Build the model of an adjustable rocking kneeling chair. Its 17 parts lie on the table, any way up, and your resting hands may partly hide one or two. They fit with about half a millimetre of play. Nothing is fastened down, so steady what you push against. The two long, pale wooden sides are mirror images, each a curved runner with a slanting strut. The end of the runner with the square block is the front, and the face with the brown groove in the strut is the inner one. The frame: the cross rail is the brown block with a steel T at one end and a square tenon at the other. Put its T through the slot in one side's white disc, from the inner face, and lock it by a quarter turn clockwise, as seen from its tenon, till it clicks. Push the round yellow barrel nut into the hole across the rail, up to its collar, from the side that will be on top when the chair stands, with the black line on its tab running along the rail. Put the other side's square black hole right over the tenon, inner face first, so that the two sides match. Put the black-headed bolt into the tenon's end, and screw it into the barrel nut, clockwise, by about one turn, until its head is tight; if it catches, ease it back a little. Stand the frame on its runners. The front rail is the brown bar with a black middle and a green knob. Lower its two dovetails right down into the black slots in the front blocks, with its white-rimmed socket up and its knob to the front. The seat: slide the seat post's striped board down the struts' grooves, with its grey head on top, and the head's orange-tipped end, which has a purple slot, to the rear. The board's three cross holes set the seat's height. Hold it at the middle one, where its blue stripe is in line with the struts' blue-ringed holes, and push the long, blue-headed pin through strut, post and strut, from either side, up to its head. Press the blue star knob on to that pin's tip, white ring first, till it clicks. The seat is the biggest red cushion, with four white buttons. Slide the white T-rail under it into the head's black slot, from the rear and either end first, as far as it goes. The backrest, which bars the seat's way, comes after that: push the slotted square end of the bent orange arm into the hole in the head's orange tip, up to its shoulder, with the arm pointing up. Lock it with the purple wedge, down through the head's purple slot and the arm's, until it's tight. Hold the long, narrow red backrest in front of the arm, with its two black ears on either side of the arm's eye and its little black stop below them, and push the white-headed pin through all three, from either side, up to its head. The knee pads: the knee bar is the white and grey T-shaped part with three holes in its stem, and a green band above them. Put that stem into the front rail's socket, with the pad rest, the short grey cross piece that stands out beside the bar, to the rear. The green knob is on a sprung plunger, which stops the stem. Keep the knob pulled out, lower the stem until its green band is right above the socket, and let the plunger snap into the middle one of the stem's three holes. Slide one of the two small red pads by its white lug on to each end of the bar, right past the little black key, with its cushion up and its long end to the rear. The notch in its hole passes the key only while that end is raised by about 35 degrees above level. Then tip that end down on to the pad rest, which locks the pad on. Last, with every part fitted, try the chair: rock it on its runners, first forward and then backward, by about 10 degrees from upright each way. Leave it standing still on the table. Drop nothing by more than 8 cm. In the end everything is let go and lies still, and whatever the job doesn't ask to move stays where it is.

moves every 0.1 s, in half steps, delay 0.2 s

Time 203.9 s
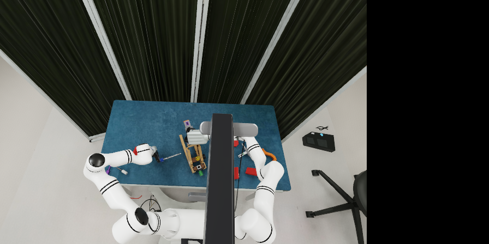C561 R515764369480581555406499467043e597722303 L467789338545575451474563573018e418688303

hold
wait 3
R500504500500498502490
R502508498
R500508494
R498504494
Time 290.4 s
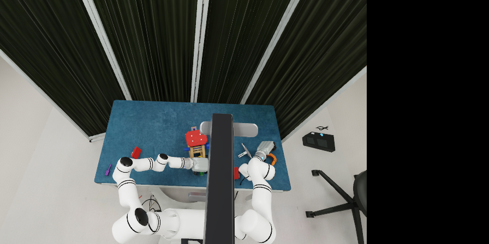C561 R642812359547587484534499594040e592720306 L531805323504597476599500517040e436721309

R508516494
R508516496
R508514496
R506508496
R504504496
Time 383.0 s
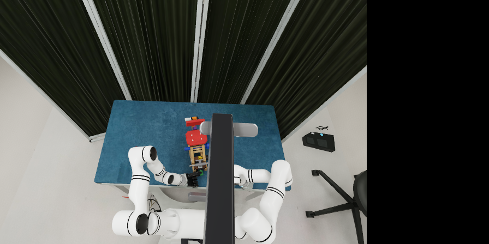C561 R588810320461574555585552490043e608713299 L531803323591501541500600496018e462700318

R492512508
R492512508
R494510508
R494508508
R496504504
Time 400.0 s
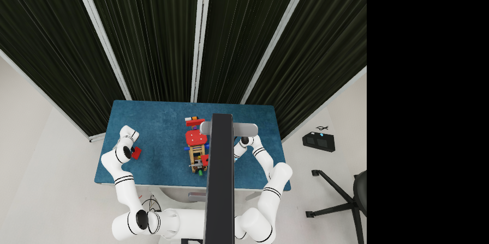C561 R538789336407520532507593464036e605718299 L419805359550585483420553528045e437696314

hold
L500502496
L500502496
L506514494
L510522494500498502500
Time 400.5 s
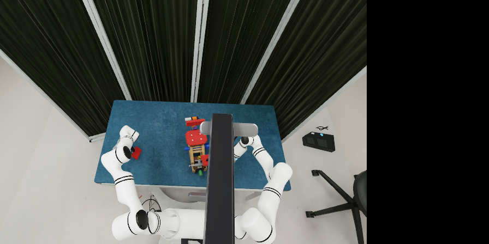C561 R538789336407520532507593464036e605718299 L419805359550585483420553528046e437696314

L510524492
L506514496
L504512498
L506512498
L506512498
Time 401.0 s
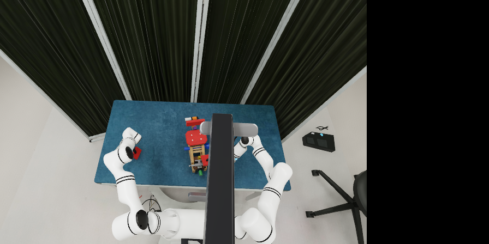C561 R538789336407520532507593464036e605718299 L421810357550585484419552527046e439699315

L506512498
L506514498
L504510500
L502504500
hold
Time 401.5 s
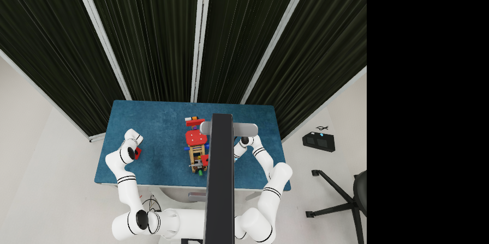C561 R538789336407520532507593464036e605718299 L423813357550585484419552527046e440700315

L498500500500500502460
L498500500500500502460
L498500500500500500470
L498500500500500500470
L498500498500500500470
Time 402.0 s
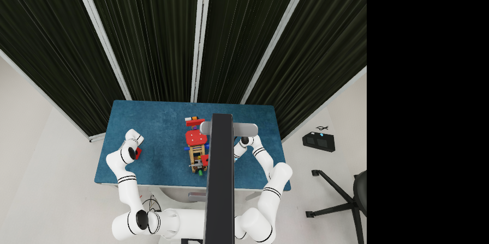C561 R538789336407520532507593464036e605718299 L423813357549586484419552527036e440701315

hold
hold
hold
hold
L498470500
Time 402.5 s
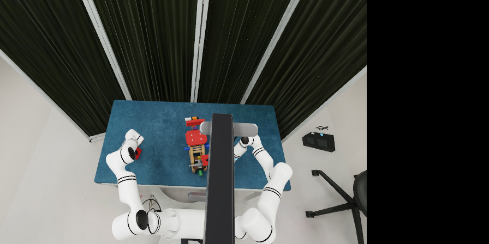C561 R538789336407520532507593464036e605718299 L423812356550585483419552527036e440698315

L498440500
L512442501500502494490
L530462495499506488490
L555488483501508478490
L567502483503508472490
L553506485501506476490
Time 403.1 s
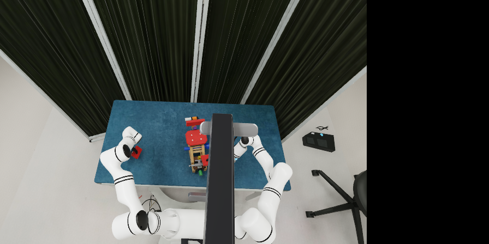C561 R538789336407520532507593464036e605718299 L430803354557580480426560530036e436690313

L551502484503504478490
L561498481505502474490
L559498481503502476490
L557498483503502476490
L565498481505502474490
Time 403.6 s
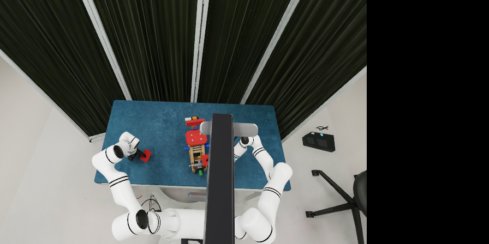C561 R538789336407520532507593464036e605718299 L444804348572566479442574534036e430687310

L557498481505502476490
L555498483505502476490
L563498481505502474490
L559498481503502476490
L557494483505500476490e469520481
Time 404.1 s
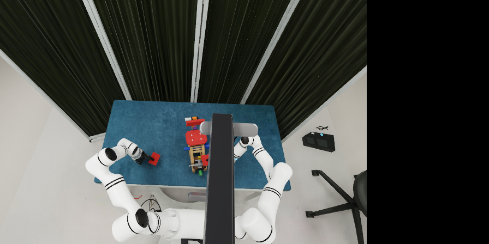C561 R538789336407520532507593464036e605718299 L458804343583551479458583537036e424688307

L565494481505498474490
L555496479505500478490
L555490483507496478490
L563484483509492476490
L551486484507494482490
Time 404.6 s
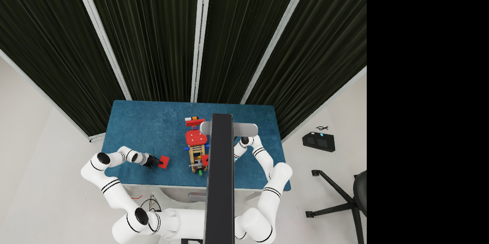C561 R538789336407520532507593464036e605718299 L472802338592534482475588541036e420691305

L547484486507492482490
L557476485511486479490
L551480486509488484490e572480543
L552478490509488484490
L556474489511484479490
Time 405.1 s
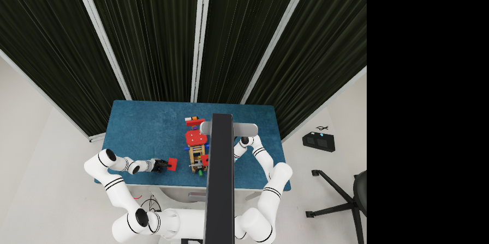C561 R538789336407520532507593464036e605718299 L487797333598517495487588545036e427690309

L549480484507486484490
L540482492507486488490e531518515
L536482494508486490490
L534486490506488490490
L524488495504490492490
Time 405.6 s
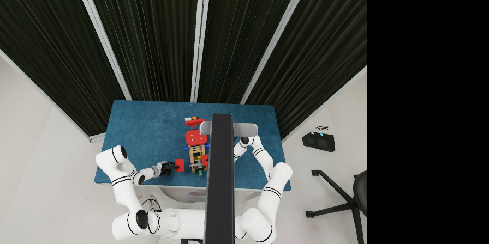C561 R538789336407520532507593464036e605718299 L498793330600505506493586550036e435692313

L520490495502492494490
L518492499502494496490
L518496501
L518496501502498498490
L518496499
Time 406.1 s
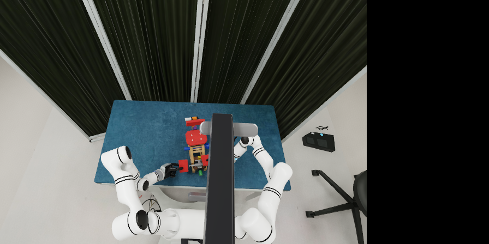C561 R538789336407520532507593464036e605718299 L502791329599500513493586551036e438696315

L518496499502498500490
L514496501e522502507
L508498502
hold
hold
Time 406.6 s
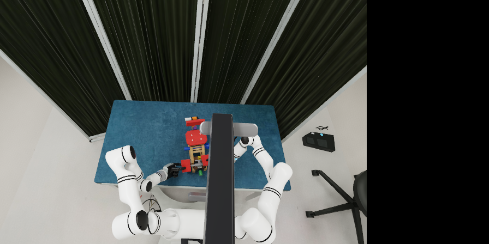C561 R538789336407520532507593464036e605718299 L505790329599500514493585552036e441697316

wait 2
L504500500504496498490
L504502500508496496490
L506502498504496496490
L508500502
L512498503
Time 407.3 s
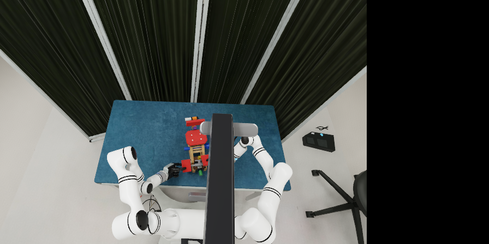C561 R538789336407520532507593464036e605718299 L506790329599498516493584554036e442700316

L514498501
L514498501
L512498501
L514498503
L514500503
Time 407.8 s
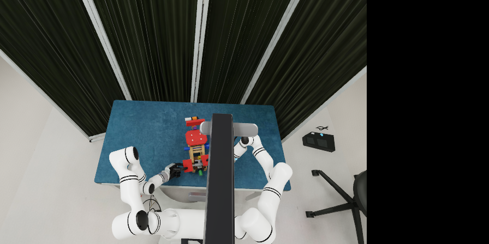C561 R538789336407520532507593464036e605718299 L509790330599497517493584554036e444701316

L516498503
L516498501
L516498501
L516498503
L516498503
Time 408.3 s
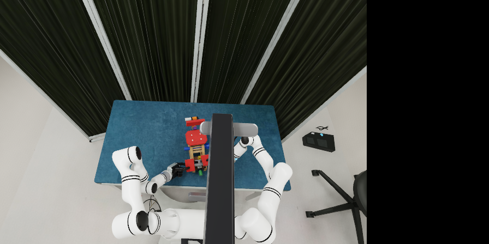C561 R538789336407520532507593464036e605718299 L512790330599497517493584554036e447701317

L514500501
L514500501
L514498501
L514498501
L512500501
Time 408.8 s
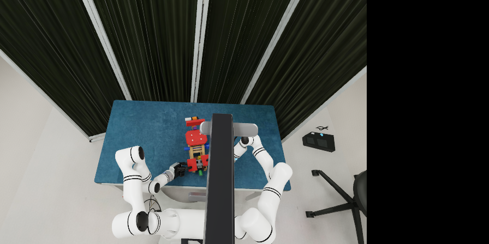C561 R538789336407520532507593464036e605718299 L515790331599497517493584554036e450701317

L508500500
hold
hold
hold
hold
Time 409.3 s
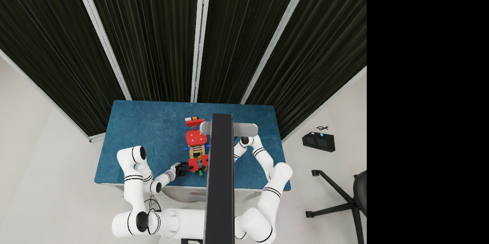C561 R538789336407520532508593464036e605718299 L516791331599497517493585552036e449698317

hold
L502498500486502497490
L502498502472502493490
L500496504466502494490
L500496504466502496490
L500496502466502496490
L500496502466502494490
L500498502464502494490
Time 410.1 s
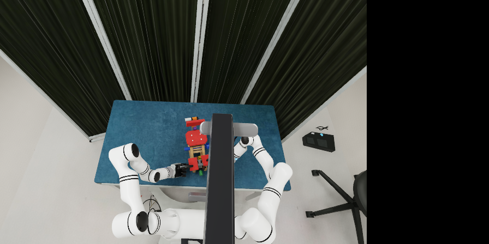C561 R539789336407520532508593464036e605718299 L516790331598497517498597524036e442693315

L500498502464502494490
L500498502464502494490
L498498502464500494490
L500498500464500494490
L500498500462498494490e488548493
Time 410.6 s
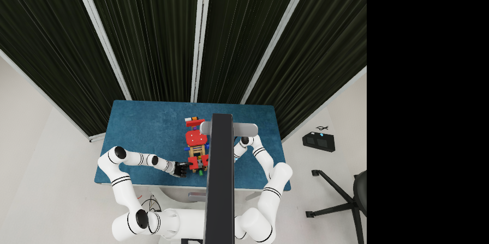C561 R539789336407520532508593464036e605718299 L516790332599498516503600493036e433697312

L500500500462498492490e498552496
L502500500464500492490
L502500500476500495490
L502498498492500498490
hold
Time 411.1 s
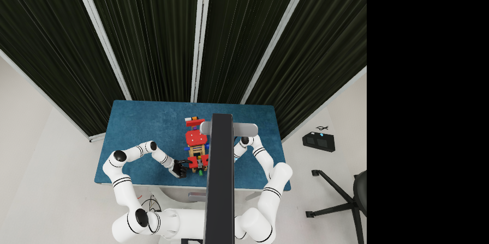C561 R539789336407520532508593464036e605718299 L516790332599498517508594467036e432705312

hold
hold
hold
R500500500500500500534 L502500502500500500533
R500500500500500500534 L502500502500500500533
R500500500500500500525 L500500502500500500523
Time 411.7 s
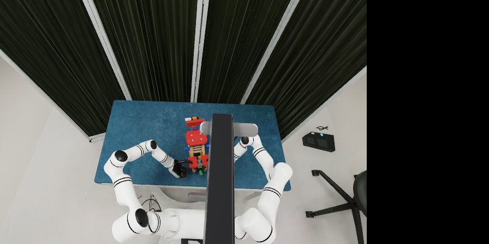C561 R538789336407520532507593464045e605718299 L516790332599498517508594467044e433706312

R504504500502500498506 L498502500500500500506
R504504500
R504502502 L498502498
R506502504 L496502498
R506502504 L496502498
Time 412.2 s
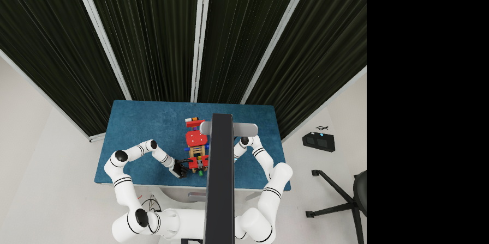C561 R538789336407519532507593465056e605718299 L516790332598497517509594467055e433706312

R506502504 L496502500
R506502502 L496502500
R504502502 L496502500
R525504511 L472502495
R547504518 L448504493
R559504517 L431506489
R559500513 L429506487
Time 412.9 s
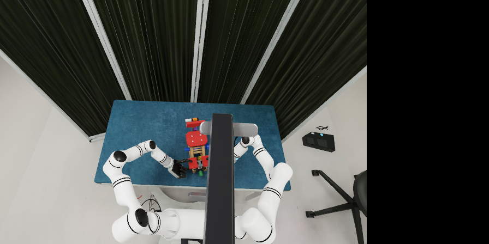C561 R542789337407519531507593465056e606718299 L512790332598497517509594467055e430705310

R566496499 L429500485498498506500
R574492488 L431496485500498508500
R579492480 L461478490503494516500
R577492478 L490464494503492524500
R559496483 L506464498505496518500
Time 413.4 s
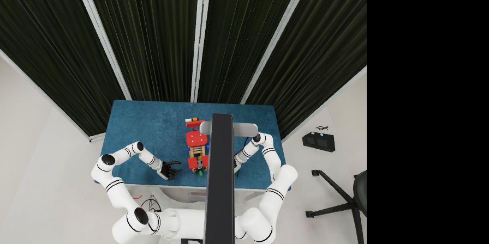C561 R559788335407519531507593465056e611716295 L498787328598505521503594467055e422697306

R557496483 L504472504509498516500e512442499
R567496481 L506474502511496517500e518440499
R569498481 L510472504511498516500
R567498481 L507486512517502511500
R571496479 L503498516522504507500
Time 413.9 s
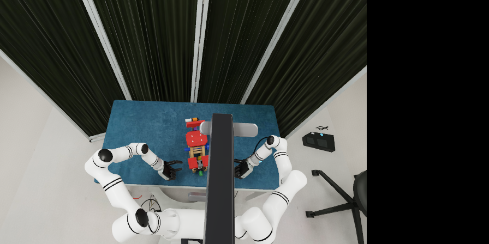C561 R573786330407519531507593465056e617715290 L501779329595516526491596473055e425683306

R569498481 L501502514520502503500
R540500490 L499510518524504499500
R514500497 L497520524532508496500
R504500500 L495524528536510496500
R504500500 L497524526536510494500
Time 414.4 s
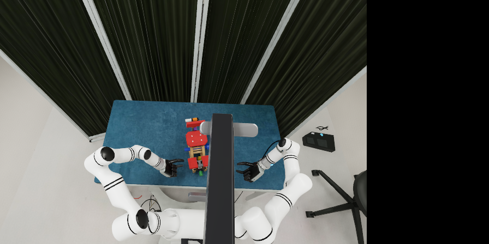C561 R582786328407519532507593465056e619714288 L501781333596511525491599494055e427680307

R504500500 L497524526536510494500
R506500500 L497526524536510494500
R506500500 L499524524536510494500
R506500500 L499524526534508494500
R506502500 L499524526534508494500
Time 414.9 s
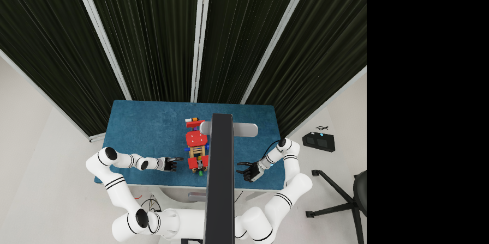C561 R582786327407519532507593465056e619714288 L501787341598497517498596530055e427689309

R506502500 L499526526536510494500e510556510
R506500500 L499526524536510494500e508562506
R506500500 L501524520536512494500
R506502500 L501524522534510492500
R506502500 L499526522534510494500
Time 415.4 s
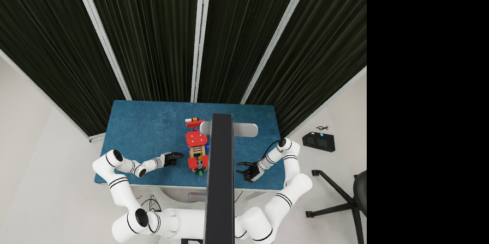C561 R582786328407519532507593465056e619714288 L501791348599489508505583556055e428702310

R504502500 L505522520534510494500
R504500500 L505520516530510495500
R504500500 L504516508520506495500
R506502500 L510510500510504498500
R506502500 L516504495
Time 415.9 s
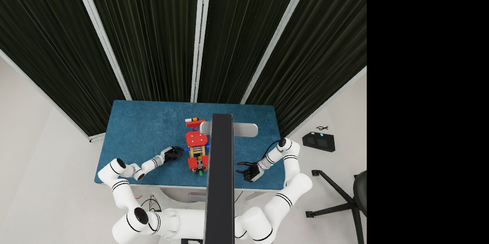C561 R582786328407519532507593465056e619714288 L502796354598483497513564575055e428717306

R506502500 L516500497
R504502500 L516500499502502500500
R504502500 L516502499
R504502500 L516502499
R504502500 L510502500
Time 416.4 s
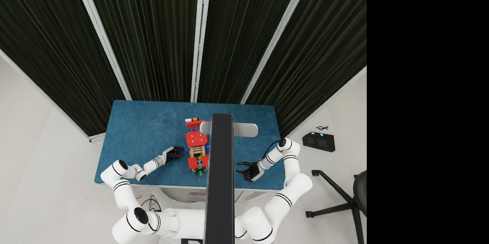C561 R582786328407519532507593465056e619714288 L505796354598483496514563577055e429720306

R504500500 L506502498
hold
hold
hold
hold
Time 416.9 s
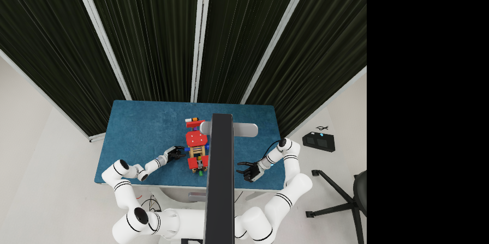C561 R583786328407520532508593465056e619714288 L506796354598483496514563576055e430721306

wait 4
L514500499502500500500
L526498499
L528496499
L516498501
L512498501
L514498499
L516496499
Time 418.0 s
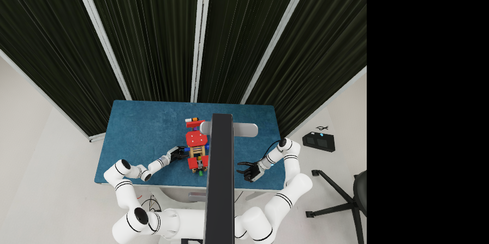C561 R583786328407520532508593465056e619714288 L511796354598483495514562577055e432721307

L514496499
L514496501
L512498499
L508500500
hold
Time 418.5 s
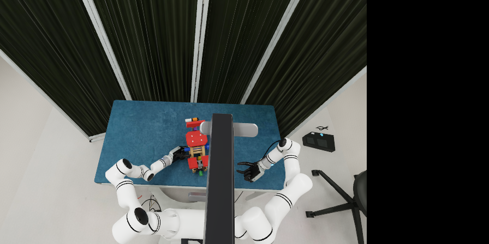C561 R583786328407520532508593465056e619714288 L515795353598483495515562577055e433721308

L500500502500500502460
L498500502500500502460
L498498502500500500463
L498498502500500498469
L498498502502500500469
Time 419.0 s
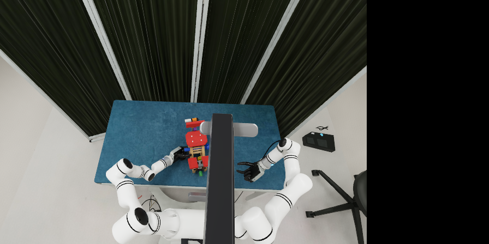C561 R583786328407520532508593465057e619714288 L515795353599484495514563577037e434721308

L498498502502498500469
L498498504
L498498504
hold
hold
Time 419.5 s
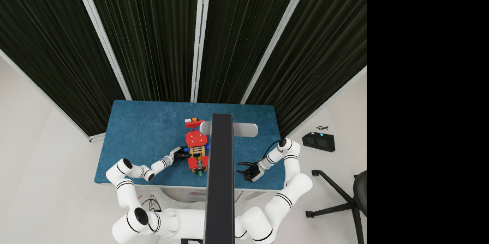C561 R583786328407520532508593465057e619714288 L515795353599484495514562577037e433721308

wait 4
L500498498504500502490
L502498494508500502490
L502498492508500502490
L504498492510500502490
L504498490510500502490
L502498490510500502490
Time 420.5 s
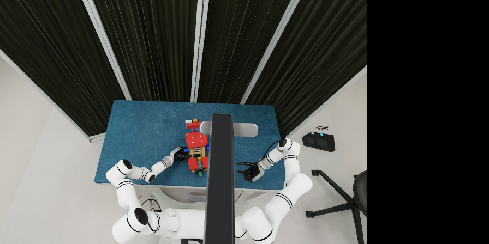C561 R583786328407520532508593465057e619714288 L516795352599486494513557581037e433723307

L502496490510500502490
L502496490510500502490
L502496490510500502490
L501496488510500502490
L502496492506500500490
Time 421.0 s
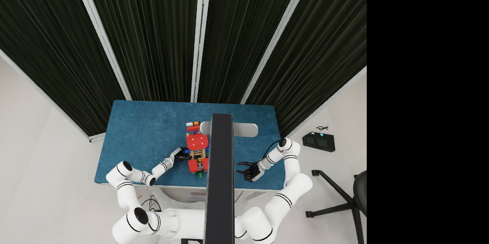C561 R583786328407520532508593465057e619714288 L516795349599489493512550586037e433725306

L502498496
hold
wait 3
L500502502496502498490
L500504506490502498490
L500504510488502501490
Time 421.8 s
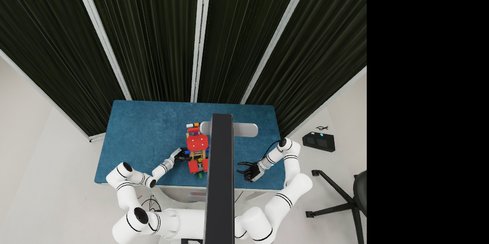C561 R583786328407520532508593465057e619714288 L516795349599487494512550586037e433725305

L498504510488502499490
L498504510488500499490
L500502508488502501490
L498500510488500499490
L498500510488502499490
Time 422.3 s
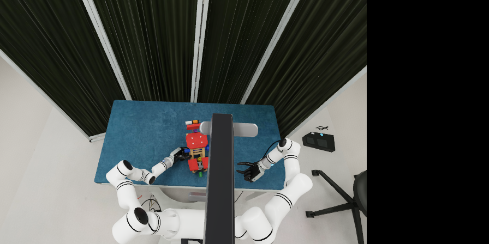C561 R583786328407520532508593465057e619714288 L515795352599485495513559580037e433723307

L498500510488502499490
L500498510490502500490
L500498510488500501490
L499498512488500501490
L499496512488502499490
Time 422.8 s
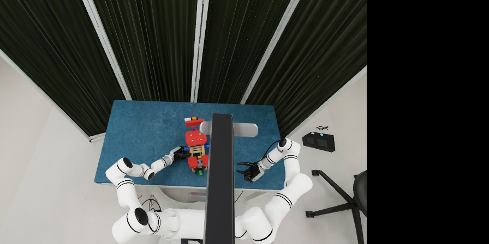C561 R583786328407520532508593465057e619714288 L515795355598483497514568572037e434719309

L498496510488502499490
L498496510490502500490
L498494510488500501490
L500496506494500500490
hold
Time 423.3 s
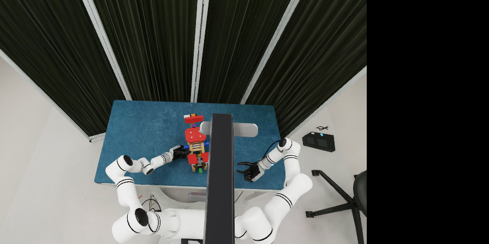C561 R583786328407520532508593465057e619714288 L515794357598481499516574565037e435716310

hold
hold
hold
L500502498504500502490
L500504492510500502490
L502504492510498500490
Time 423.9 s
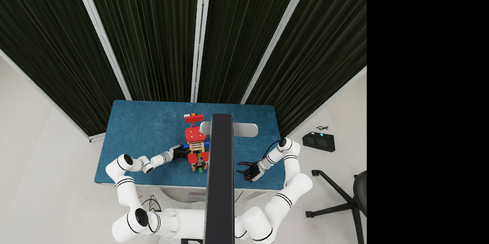C561 R583786328407520532508593465057e619714288 L515794357598482497515573566037e435715311

L502504492510498500490
L502502492510498500490
L502502490510498500490
L502502490510498500490
L502502490510498500490
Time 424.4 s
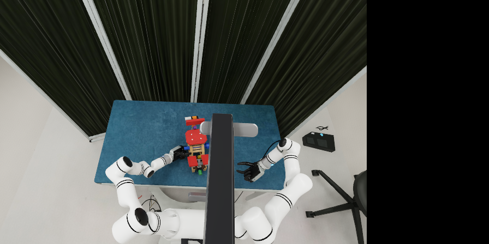C561 R583786328407520532508593465057e619714288 L515795354599484495514565574037e434719309

L502500494
hold
hold
hold
L500500500500500500532
